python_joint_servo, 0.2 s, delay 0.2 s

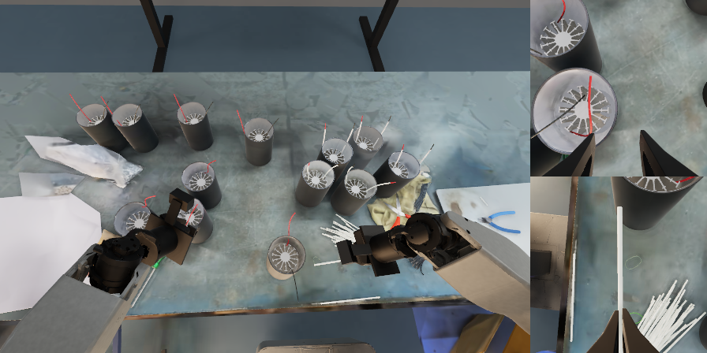R joints -27 -32 53 107 25 -47 78, 434 16 170, -6 38 -92, 99 12 -2, 3. L joints -10 67 -10 -108 51 43 13, 511 394 197, 49 -29 -82, -50 -86 1, 35. Camera 346 239 795, 44 -4 -90, -3 -100 3
right.servo_j([-0.474, -0.556, 0.919, 1.876, 0.443, -0.817, 1.367])
right.gripper.move(0.003)
left.servo_j([-0.179, 1.171, -0.167, -1.887, 0.887, 0.754, 0.226])
left.gripper.move(0.035)

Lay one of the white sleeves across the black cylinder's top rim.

right.servo_j([-0.534, -0.413, 0.958, 1.806, 0.506, -0.877, 1.396])
right.gripper.move(0.001)
left.gripper.move(0.036)
